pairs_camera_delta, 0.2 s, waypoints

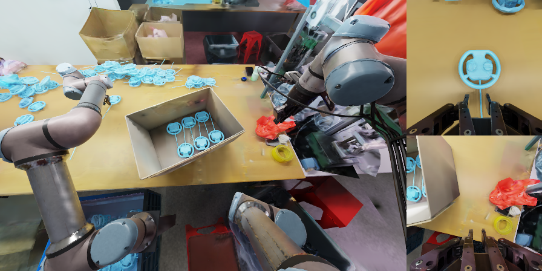R 322 -64 519, -3 51 86, 96 -23 17, 20. L -744 -246 945, -2 36 93, 100 4 0, 36. Camera 755, 3 -51 -86

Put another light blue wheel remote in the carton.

R: position x=+0 y=+0 z=+0 grip=-1 | L: position x=+7 y=+13 z=+23 rotation rx=+0.0 ry=-1.0 rz=-1.7 grip=-1
